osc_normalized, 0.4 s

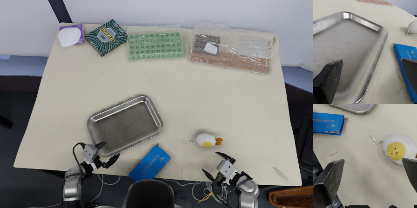R 222 -212 83, 60 66 -45, 77 -62 12, 81. L 255 186 77, 69 -65 -31, -59 -76 28, 81. Camera 20 -10 1072, 41 2 -91, 5 -100 0

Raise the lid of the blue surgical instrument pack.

[0.004, 0.167, -0.031, -0.164, -0.345, 0.222, -1.00, -0.047, -0.140, 0.053, 0.066, -0.051, -0.032, -1.00]
